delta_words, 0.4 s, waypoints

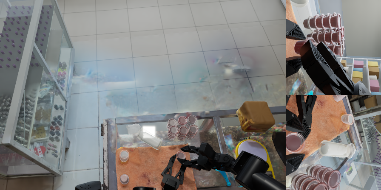R 201 1171 305, -69 65 32, 42 1 91, 46. L 198 1206 297, 42 19 89, 90 -1 -43, 37. Camera 1258, 1 88 48, 100 -1 0

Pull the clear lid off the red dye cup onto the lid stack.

R left 3 up 57 away 2 tipaway 1 tipleft 1 close 6 L left 4 down 6 away 2 tipleft 1 close 6
